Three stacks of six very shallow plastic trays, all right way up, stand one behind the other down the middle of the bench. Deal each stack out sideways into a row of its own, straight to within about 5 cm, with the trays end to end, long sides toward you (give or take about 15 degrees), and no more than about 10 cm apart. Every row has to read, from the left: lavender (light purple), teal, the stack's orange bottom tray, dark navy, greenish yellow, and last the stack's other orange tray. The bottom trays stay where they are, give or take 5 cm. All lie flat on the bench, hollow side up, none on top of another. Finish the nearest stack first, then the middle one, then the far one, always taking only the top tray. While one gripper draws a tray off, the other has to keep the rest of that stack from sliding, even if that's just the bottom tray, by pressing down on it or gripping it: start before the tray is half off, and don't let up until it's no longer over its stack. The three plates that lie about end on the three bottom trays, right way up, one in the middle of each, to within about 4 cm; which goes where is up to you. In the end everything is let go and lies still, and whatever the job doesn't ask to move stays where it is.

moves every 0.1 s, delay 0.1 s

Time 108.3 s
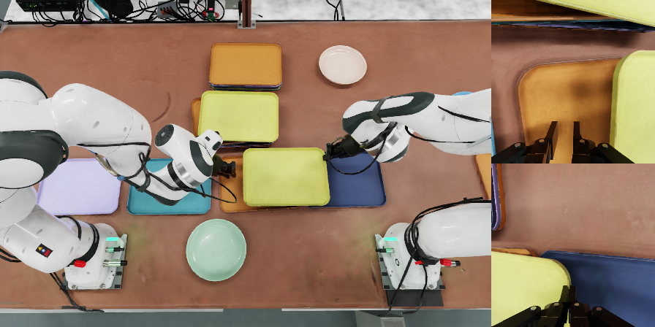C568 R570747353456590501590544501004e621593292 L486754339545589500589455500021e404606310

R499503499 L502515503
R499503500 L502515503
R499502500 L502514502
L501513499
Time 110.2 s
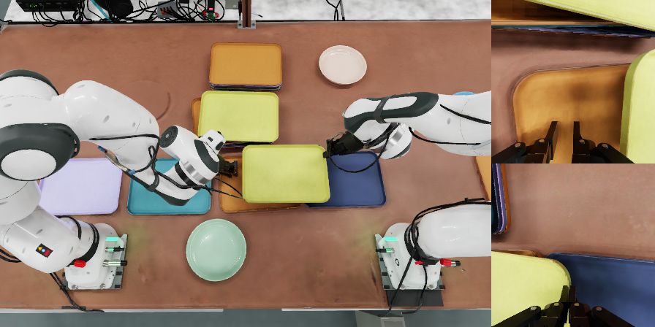C568 R572741356456590500590544501004e623593287 L487757340545589502589455502021e406609314

R597470515
R603474512
R603476508
R600480503
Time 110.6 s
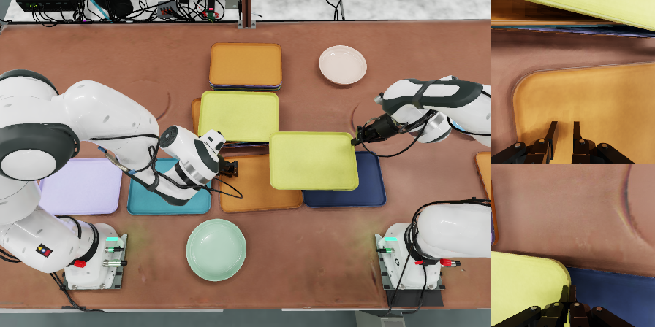C568 R601735364456590501590544499004e627592281 L487757340545589502589455502021e406609314

R597482501500497500496
R594485500500497501496
R594487499499497501496
R594493495499496501496
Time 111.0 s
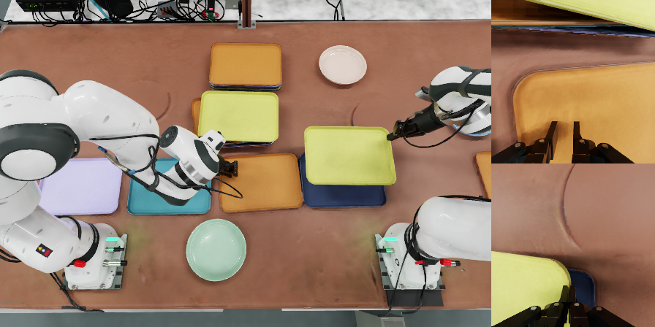C568 R631731366457590502590543499004e631591281 L487757340545589502589455502021e406609314

R594499493498496501496
R594505489497496501496 L498498499
R594510487497496502496 L498495499
R595517483497496502496 L498478499
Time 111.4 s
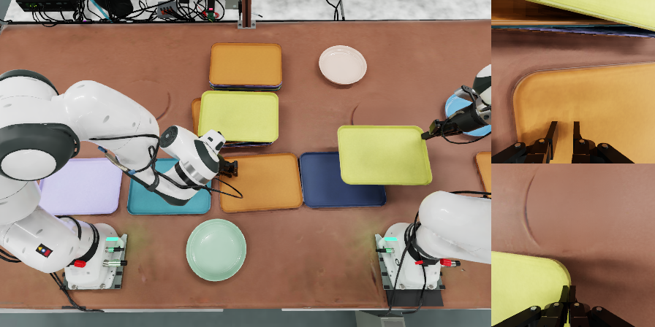C568 R656730365458591503591542499004e637592285 L487757340545589502589455502021e406609313

R595522479497496502496 L499460499
R595535475496496502496 L499443499
R594546472496496503496 L499429499
R582552472496496503496 L497438500
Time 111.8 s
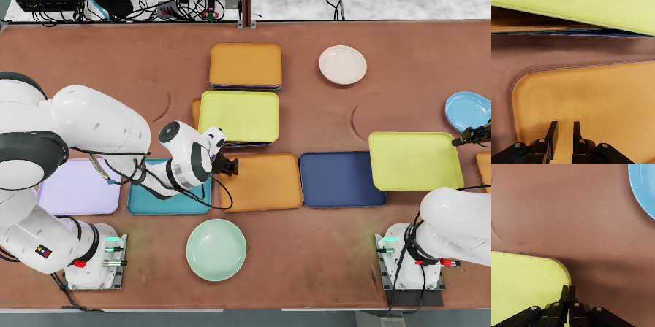C568 R684736360459591504591541499004e649595296 L488751341543590501590457501021e403605308

R571554473496496503496 L496452500
R548542480496496502496e539528537 L491469514
R530528486497496501496e524520525 L488481528
R514515493499496501496 L481484554
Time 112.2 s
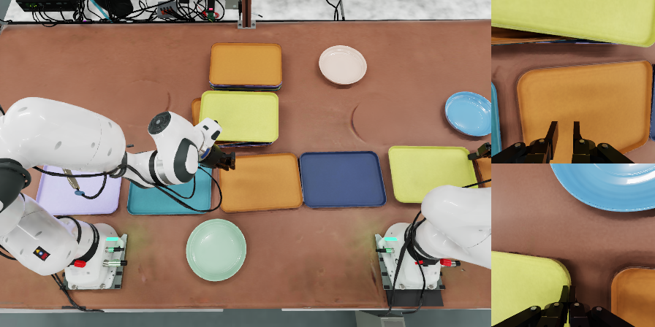C568 R704752353457590501590543499004e664603307 L485739342544590502590456501021e395598296

R504507498500496501496 L475483573
R500503499500497500496 L471480588
R499503498 L471476595499501498500
R500503497 L472476596
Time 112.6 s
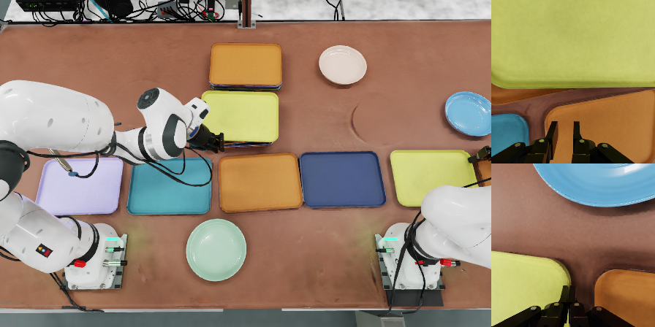C568 R707755353457590500590543500004e667606311 L474737360542591502591458503021e391598300

R500503496 L475478595
R500502496501499501514 L482484583
R500501496501499501513 L488490572
R500500496501498501513 L498496551
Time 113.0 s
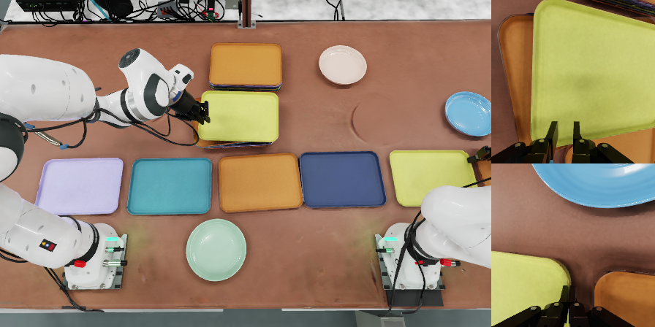C568 R706756353457590500590543500015e667607312 L461731387543590501590457504021e387599306

R501500495 L505498535
R501500496 L509499523
R500501497 L510497517
R500496498 L509496515
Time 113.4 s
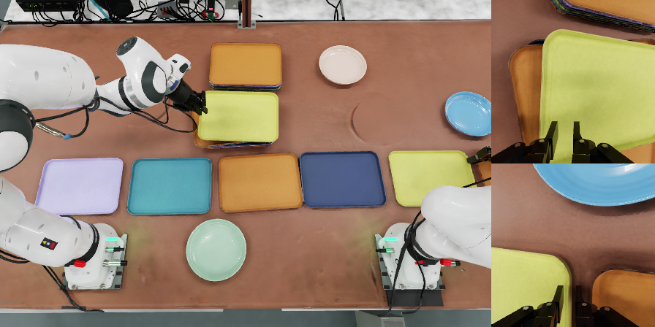C568 R707756353457590500590543501017e667607311 L461732392543590501590457504021e387600310

R502491499 L508495514
R507480500 L508495514
R512470501 L508495514
R515470504499501500513 L507496513
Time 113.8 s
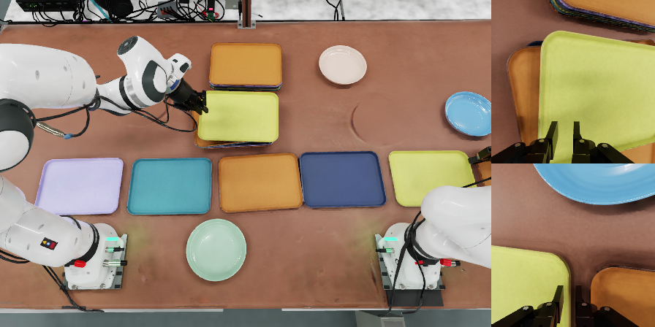C568 R709754353456590500590544501017e667607311 L462731393543590501590457503021e388601311

R515472506499502500513 L504498509
R523478519499508500512 L501500506
R532484531498513500500 L499501502
R546488550498520502500
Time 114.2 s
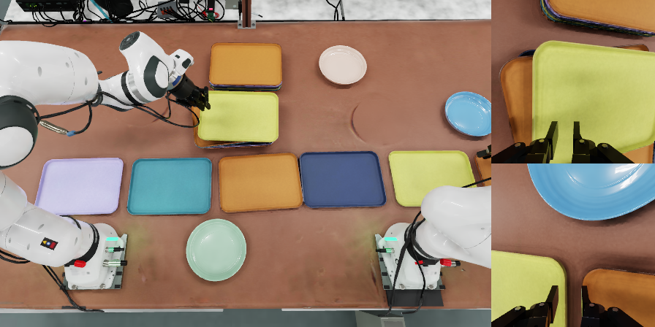C568 R714748357456590503590544499030e668607311 L463730396544590501590456502021e388602312

R557494563498524503500 L499499498
R566499570498527504500 L499499498
R570503573498528505500 L500498498
R565505566499525505500 L500498498
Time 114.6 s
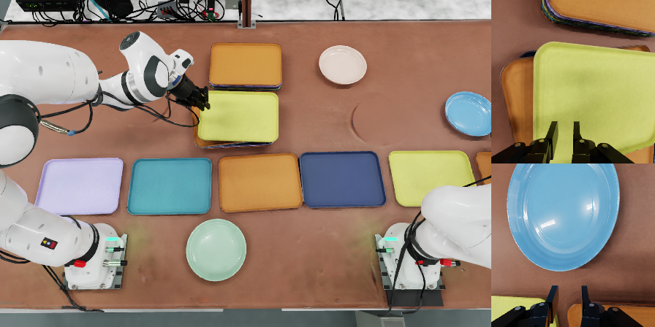C568 R729744375457589514587545478030e673613317 L463731396544590501590456502021e388602313

R558504559499522505500 L499498498
R542503542499516504500 L499498498
R529500528499512503500 L499498498
R517498515499508503500 L499498498
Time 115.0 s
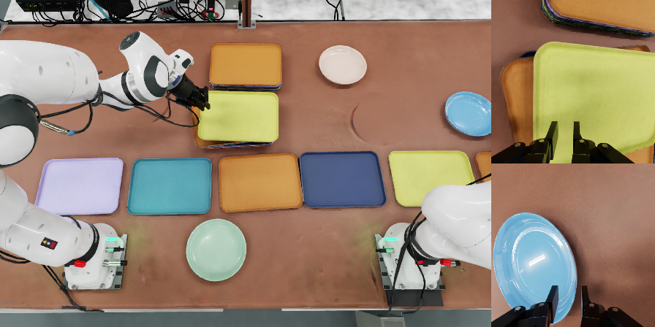C568 R745746392459588522579547461030e682626324 L463731396544590501590456502021e388602313

R509495508500506503500 L499498498
R506494504500504503500 L499498498
R504494502500504502500 L499499498
R504495501500503502500 L499499498
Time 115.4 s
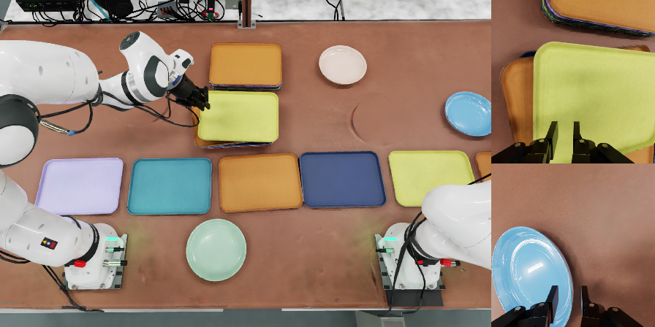C568 R746746394459588522579547460030e684629325 L463731396544590501590456502021e388602313

R503496501500503502500 L499499498
R503497500500503502500 L499499498
R503498499 L499499498
R502500499 L499499498
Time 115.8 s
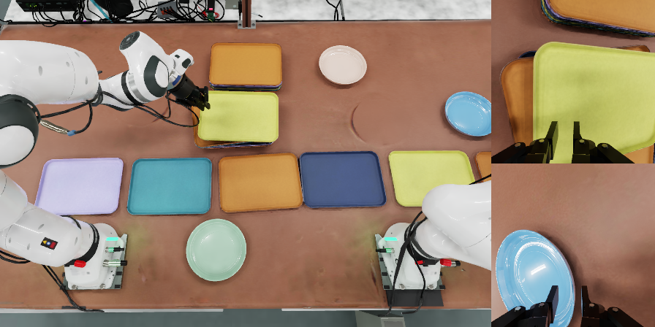C568 R747745394458587524577549458030e685629324 L463731396544590501590456502021e388602313

L500499498
hold
hold
hold
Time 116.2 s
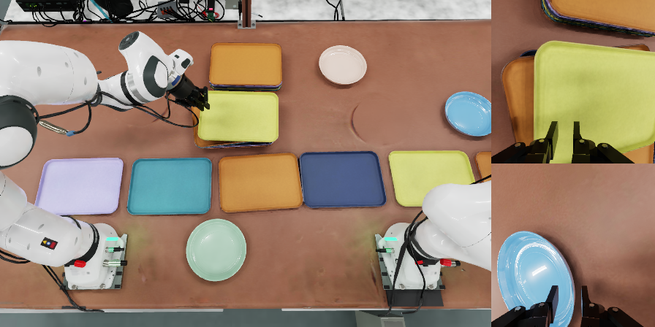C568 R747745395457587525576549457030e685630324 L462730395544590501590456502021e388602312

R500500498
R500500498
R500500498
R500500498
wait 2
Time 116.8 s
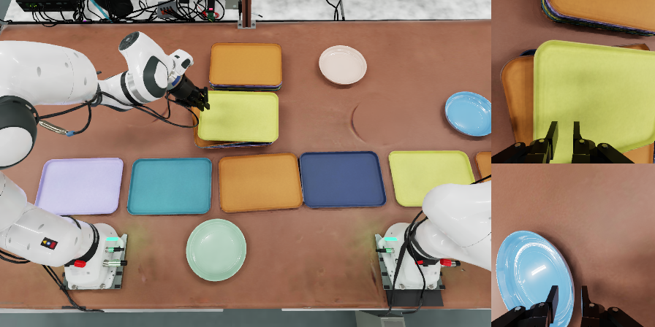C568 R747745394457587524576549457030e685630324 L463730395544590501590456501021e388601312

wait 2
R497500494 L504496499
R495502489 L509491498
R492504483 L508490498
R489506479 L506491499
R487508483 L503494501
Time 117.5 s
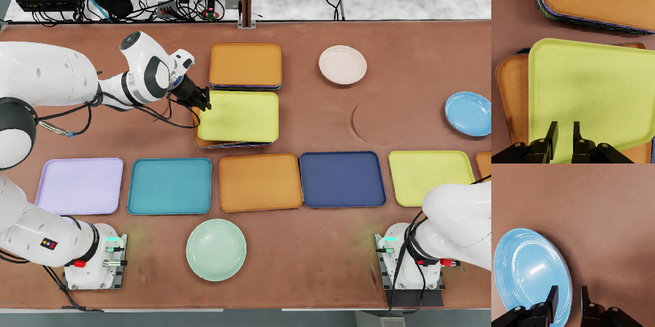C568 R747747392457587523575549456030e685630324 L465728394544590501590456501021e388601311

R487509489 L501497501
R486512495
R485514500502499498500
R485513502503499498500 L500499502
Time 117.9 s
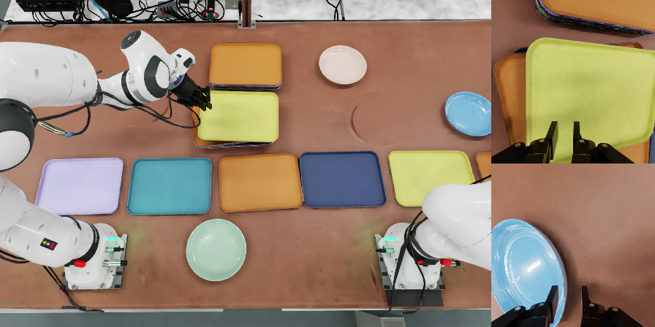C568 R745750390457587522575548455030e685629324 L465728394544590501590456502021e388601310

R487512502503499498500 L500499502
R490508501503499499500 L500499502
R493505501503500499500 L500499502
R496503500504500499500
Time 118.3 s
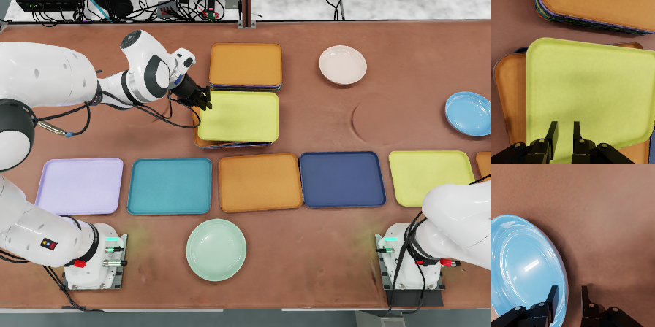C568 R742753390457588521576548456030e684629325 L465728394544590501590456502021e388601310

R497502500504500499500
R497502500504500499470
R497501501504500499470
R496500501503501500471
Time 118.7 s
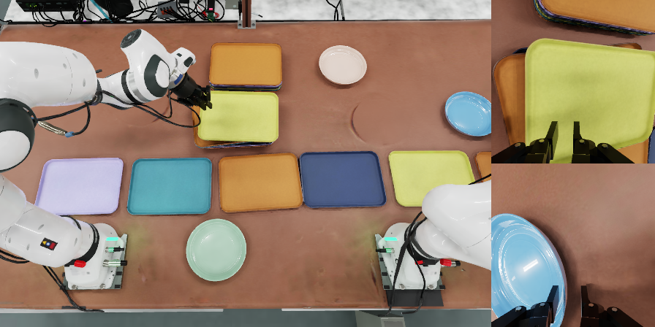C568 R742754390457588521577547456020e684629325 L465727395544590501590456502021e388601310

R497498501502501500488
R497498500502501500495
R497498500501500500495
R498498500501500500495
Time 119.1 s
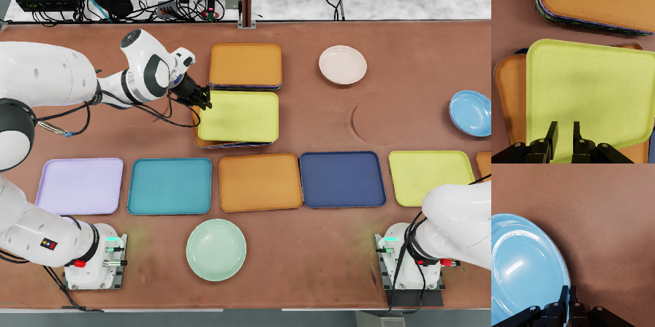C568 R741754391458588523577548457005e684629325 L465727395544590501590456502021e388601311

R498498500
hold
hold
hold
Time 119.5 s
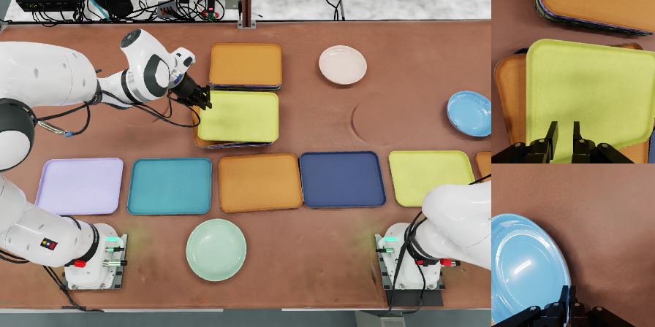C568 R741754391458588523577548457004e683628324 L465727395544590501590456502021e388601311

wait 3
R501500500
hold
hold
R501496500
R501491500
R501483500
R500475500
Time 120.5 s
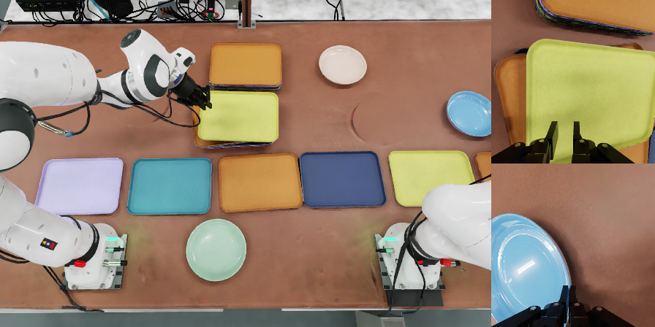C568 R741753391458588524577548457004e683627324 L465727395544590501590456502021e388601311

R499476499
R497480497
R496487495
R496493494497500502495
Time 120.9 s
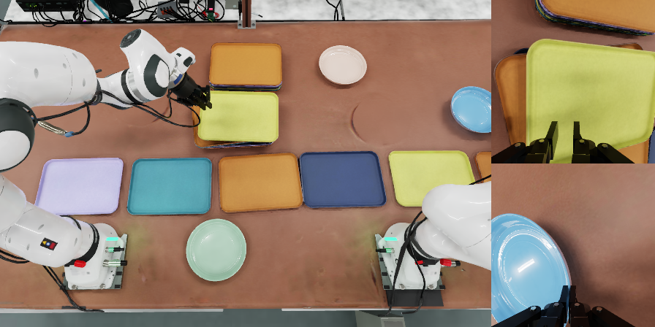C568 R742747392459588526577548459004e682625323 L465727395544590501590456502021e388601311

R496497494497500502495
R496498494497500502495
R497497495497500502495
R497497495497500501495
R499497496497500501495
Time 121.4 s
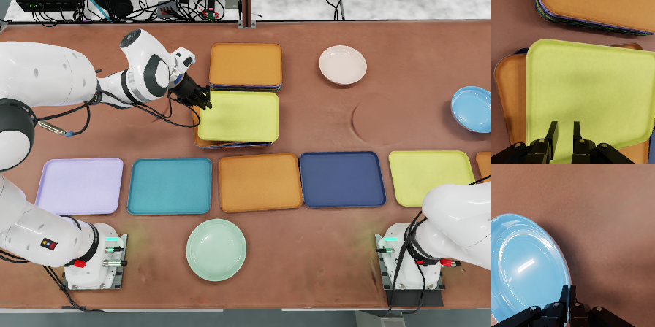C568 R741747391458587526577549459004e682625322 L465727395544590501590456502021e388601311

R500497497
R500498498
hold
hold
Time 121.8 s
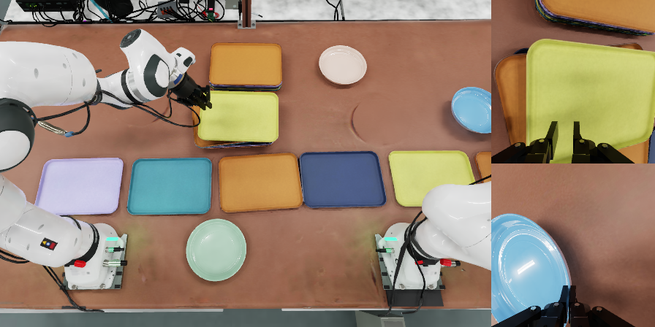C568 R741746390457587524576549457004e682624322 L465727395544590501590456502021e388601311

R501501502
R501501502
R501501502
R502501501
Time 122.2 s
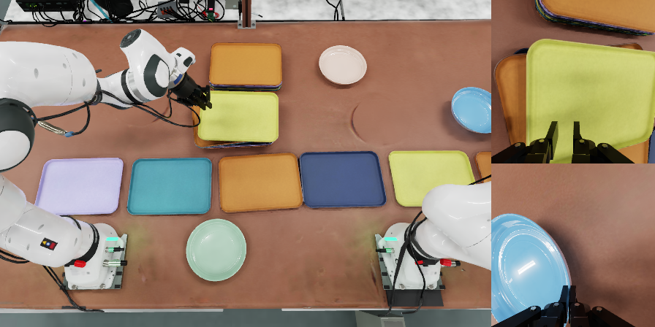C568 R740746390458587523576548457004e682624322 L465727395544590501590456502021e388601311

R502501501
R502501501
R501502500
R501502500
R501502500
R497496500
R494490499
R475469494500497500495
R457448490500495500495
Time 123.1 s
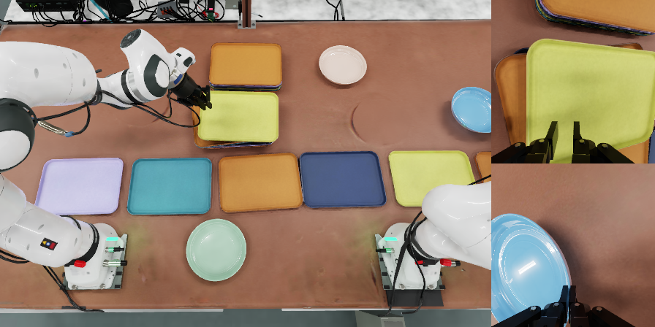C568 R740745390457588523577548458004e679622321 L465728395544590501590456502021e388601311

R431440483500493500495
R410440476501492499495
R396453469501491499495
R390466464501491499495
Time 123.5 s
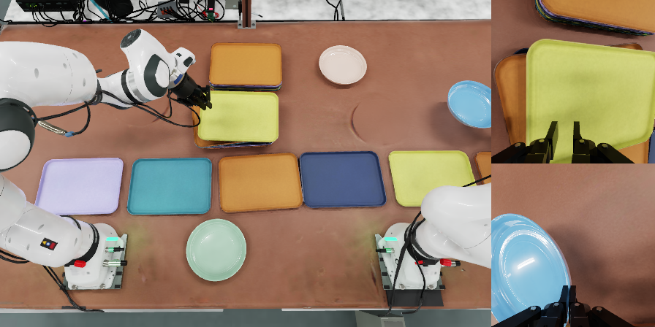C568 R725731389455587518579549463004e671612317 L465728395544590501590456502021e388601311

R391477463502491499495
R394484464502491498495
R396487465502491497495
R398488466502491496495
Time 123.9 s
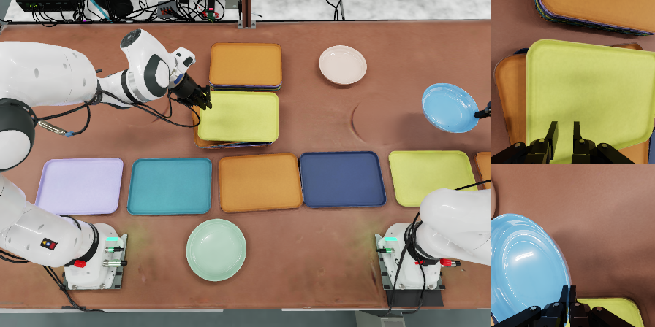C568 R694723381451586513582550472004e655599304 L465728395544590501590456502021e388601311

R399489466503491496495
R401490466503491496495
R402492466503492496495
R404494467504492496495
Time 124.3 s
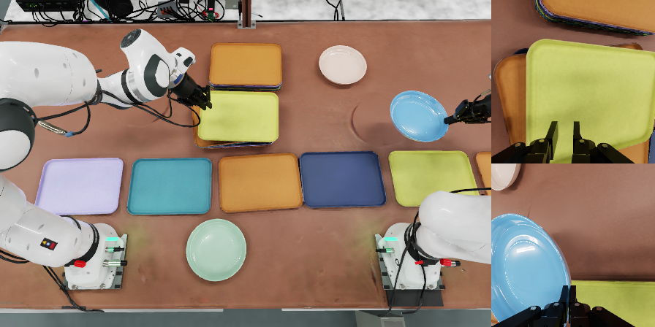C568 R664720374450586506584551481004e642593290 L465728395544590501590456502021e388601311

R404497469504492496495
R404498471505493497495
R405501471505493497495
R407503471505493497495
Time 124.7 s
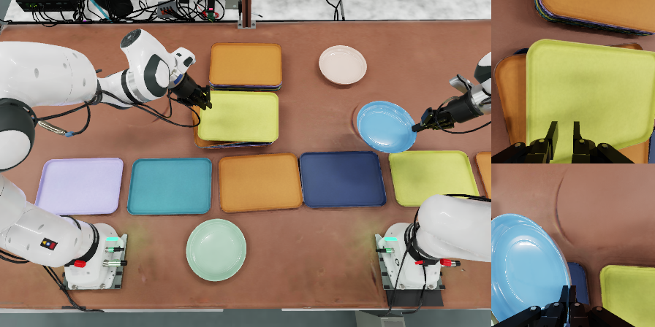C568 R634719366450586500586550491004e632591276 L465728395544590501590456502021e388601311

R408505471505493497495
R410507472506493498495
R412510473506493498495
R414512473505493498495
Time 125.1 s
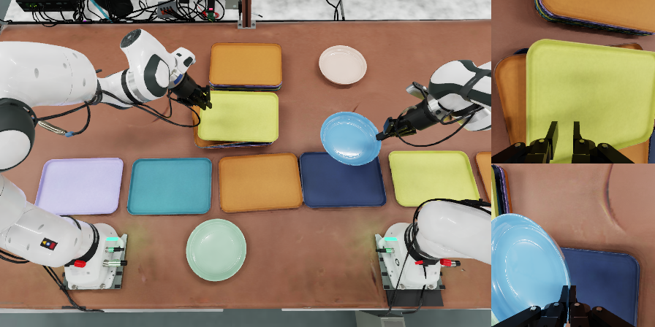C568 R604719359450586495586550500004e627593265 L465728395544590501590456502021e388601311

R416515474505493497495
R416517475504493498495
R416522477504493498495
R416528478503493499496
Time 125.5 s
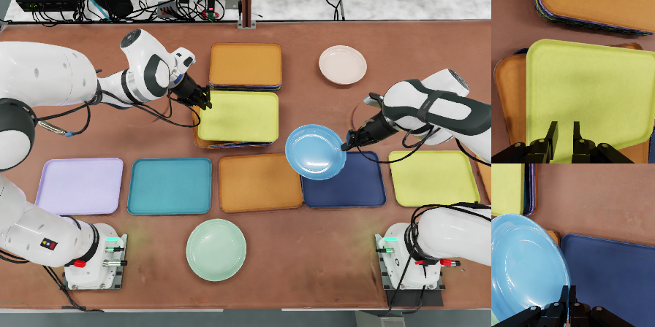C568 R572722349452587491586549512004e625593264 L465728395544590501590456502021e388601311

R414542481502493499496
R411554484501493500496
R419561488499494500496
R427566491498495501496
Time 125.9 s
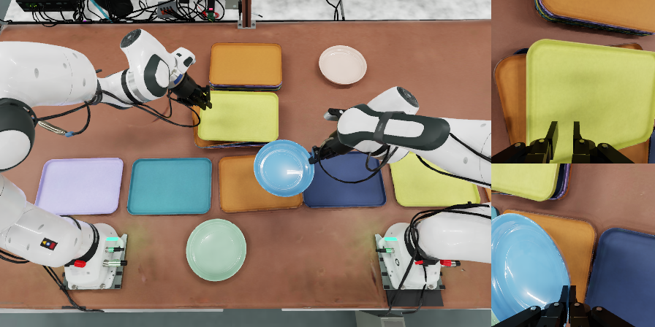C568 R546732340454588490586547522004e621593277 L465728395544590501590456502021e388601311

R449555497498497501496
R468542503
R486528506
R496516507
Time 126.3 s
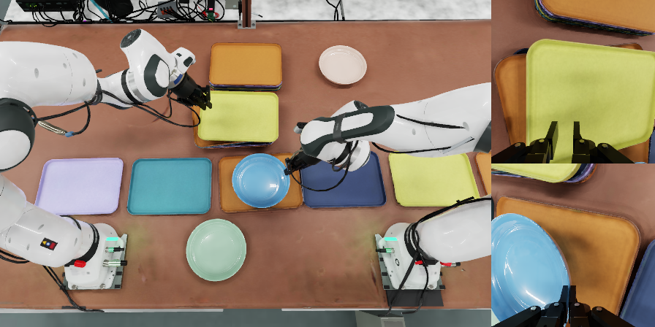C568 R533746338454587484584548523004e614597299 L465728395544590501590456502021e388601311

R501512506504501501495
R503512506504501500496
R504514505504500500496
R504517504503500500496
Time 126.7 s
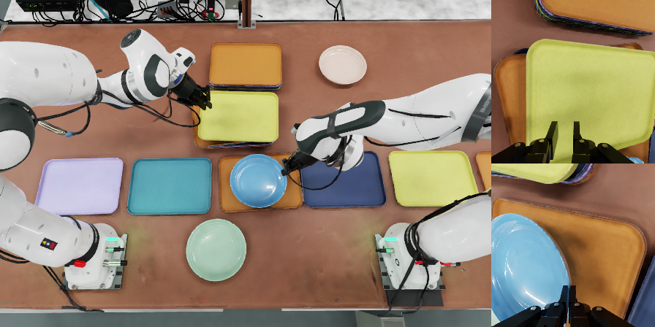C568 R532748339453587484584549523004e613599305 L465728395544590501590456502021e388601311

R503516503503501500496
R503514503503501499496e493506511
R504510504503501499496
R504507504503501499496
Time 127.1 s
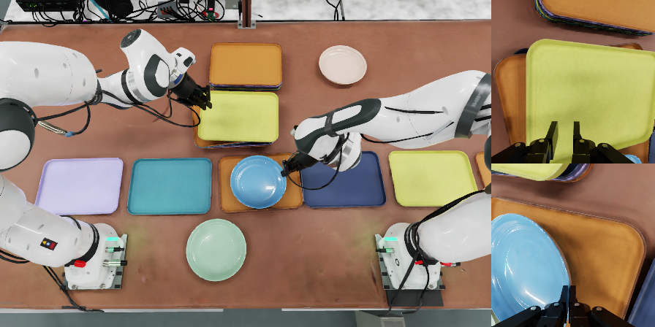C568 R532751339453587484584550523004e612600308 L465728395544590501590456502021e388601311

R504505504504501499514
R504505503504501499513
R504505502503500499513
R504505500
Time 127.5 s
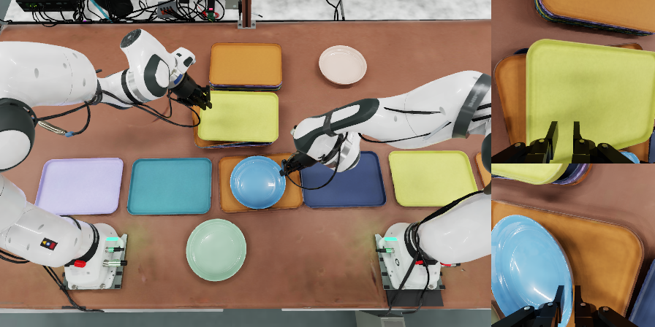C568 R532751340453587486584549523016e611600308 L465728395544590501590456502021e388601311

R504502500
R505499500
R509488501
R514477503
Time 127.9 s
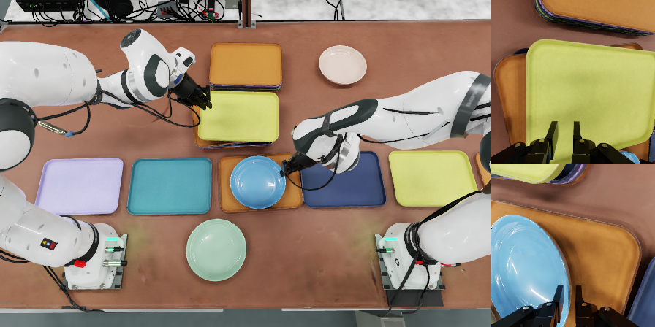C568 R532752340453588487584548524017e611601308 L465728395544590501590456502021e388601311

R517472505500500500505
R519467506500500500505
R518470517499503499500
R515475528499505497500
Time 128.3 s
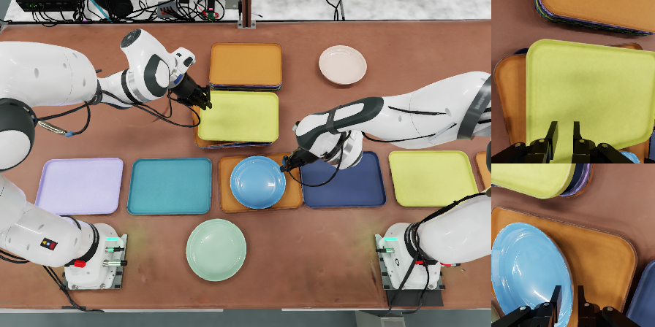C568 R533748343452587488584549524022e612599306 L465728395544590501590456502021e388601311

R510479551498510496500
R503481569498513497500
R496481585498515498500
R492484593497516498500
